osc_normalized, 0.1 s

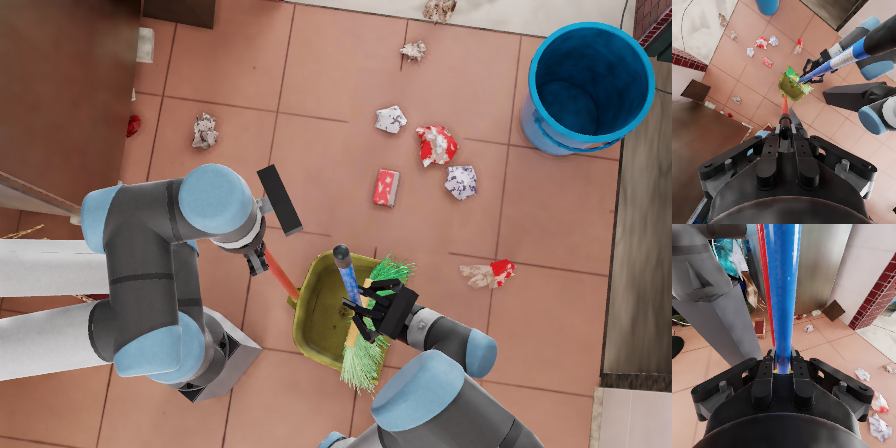R 273 70 -612, -16 82 -56, 98 18 -1, 20. L 210 228 -220, 1 -4 -100, -44 -90 3, 14. Camera 148 15 987, 13 11 -99, 63 -78 0

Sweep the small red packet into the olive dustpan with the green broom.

[0.023, 0.013, 0.004, 0.000, 0.000, 0.000, 1.00, 0.018, 0.014, 0.006, 0.007, 0.000, 0.007, 1.00]
